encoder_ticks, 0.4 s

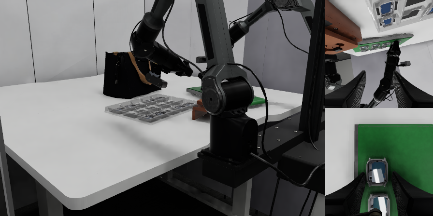R joints 19 120 -76 -28 31 53, 454 -211 42, 40 -10 -91, -23 -97 1, 45. L joints -7 109 -61 -78 63 -36, 345 66 156, 8 -90 -44, 97 -3 23, 45. Camera -343 810 302, 70 -66 -27, -68 -73 0
2259,3411,1189,1726,2403,2646,45,1966,3287,1350,1159,2761,1636,45

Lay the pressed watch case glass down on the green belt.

2264,3347,1123,1802,2519,2565,44,1966,3287,1350,1159,2761,1636,45
